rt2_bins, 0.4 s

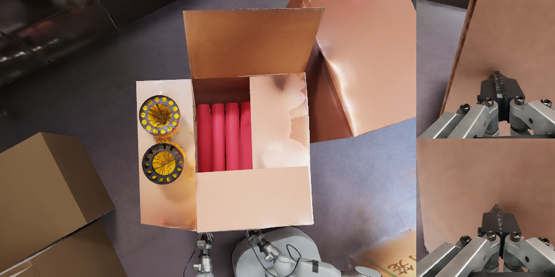R 353 175 509, 82 43 -38, 55 -78 30, 0. L 393 360 508, 89 -26 -38, -10 -91 39, 0. Camera 723 268 1794, 8 -2 -100, -24 -97 0

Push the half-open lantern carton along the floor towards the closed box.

0 130 126 129 128 127 127 255 128 128 129 128 128 128 255
